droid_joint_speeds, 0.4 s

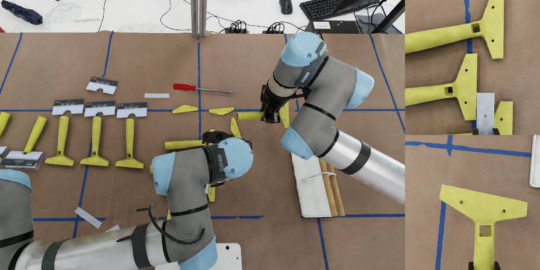R joints 44 -57 95 -94 118 141, 521 -221 111, 0 0 -100, -100 -8 0, 24. L joints -17 -144 -88 -75 -96 -72, 323 -23 67, 6 12 -99, -9 -99 -13, 18. Camera 188 6 779, 36 -2 -93, -2 -100 2

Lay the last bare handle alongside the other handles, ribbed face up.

[0.00, 0.00, 0.00, 0.00, 0.00, 0.00, 1.00, -0.09, 0.02, 0.19, -0.20, -0.06, 0.09, 1.00]
